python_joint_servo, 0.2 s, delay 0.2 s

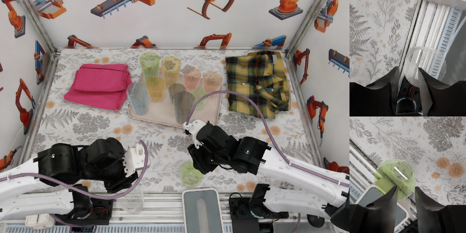R joints 60 58 46 -42 2 16, 124 -91 141, 33 48 -81, 70 -70 -13, 26. L joints -71 45 53 -61 2 1, 52 128 189, 14 -59 -79, -95 -30 6, 29. Camera -166 -4 960, 49 -1 -87, 0 -100 1
right.servo_j([1.043, 1.009, 0.807, -0.734, 0.041, 0.275])
right.gripper.move(0.026)
left.servo_j([-1.237, 0.782, 0.923, -1.066, 0.032, 0.014])
left.gripper.move(0.029)

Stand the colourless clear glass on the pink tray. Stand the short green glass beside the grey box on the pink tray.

right.servo_j([1.056, 0.994, 0.767, -0.719, 0.098, 0.297])
left.servo_j([-1.227, 0.757, 0.895, -1.092, 0.031, 0.014])
left.gripper.move(0.030)
